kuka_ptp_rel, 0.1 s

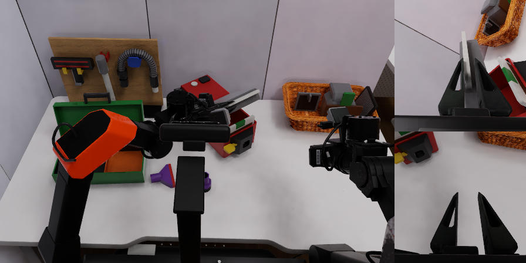R joints 4 55 -58 39 5 -5, 200 -311 212, 81 12 -57, 15 -99 0, 23. L joints -48 114 -70 -43 -5 58, 354 -90 220, 57 -82 -2, -46 -30 -83, 12. Camera -385 -19 859, 70 2 -71, 3 -100 0

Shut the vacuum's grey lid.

R: GRIP(23.5)
L: PTP_REL {A1 -0.93, A2 1.56, A3 2.67, A4 -4.30, A5 1.43, A6 6.50}
L: GRIP(11.0)
